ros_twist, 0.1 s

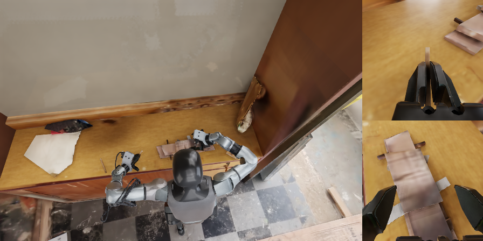R 280 -42 890, 22 75 -62, 96 -28 1, 81. L 230 274 862, 72 -50 -48, -56 -83 2, 6. Camera -130 32 1907, 48 -2 -88, -8 -100 -2

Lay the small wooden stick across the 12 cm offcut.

right_twist: {linear: {x: 0.014, y: -0.099, z: -0.006}, angular: {x: -0.03, y: -0.01, z: -0.66}}
right_gripper: {position: 0.082}
left_twist: {linear: {x: 0.061, y: -0.127, z: 0.026}, angular: {x: -0.13, y: -0.07, z: 0.20}}
left_gripper: {position: 0.000}
